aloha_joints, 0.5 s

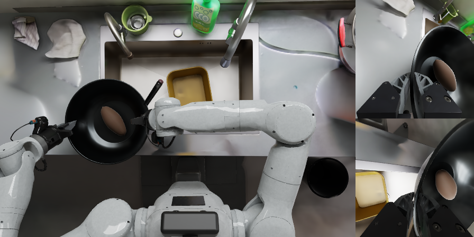R joints 8 -76 -12 -108 4 -3 54, 291 152 285, -2 39 -92, -6 92 39, 6. L joints 42 33 -16 -114 -108 39 -18, 276 431 281, 43 -32 -85, 7 -92 38, 6. Camera 286 3 1243, 1 4 -100, 0 -100 -4
[0.733, 0.578, -0.274, -1.988, -1.892, 0.683, -0.317, 0.08, 0.144, -1.323, -0.212, -1.879, 0.073, -0.055, 0.944, 0.08]

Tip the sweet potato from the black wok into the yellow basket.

[0.770, 0.571, -0.356, -2.216, -2.057, 0.623, -0.073, 0.00, 0.185, -1.035, -0.258, -2.109, 0.028, -0.075, 0.934, 0.00]
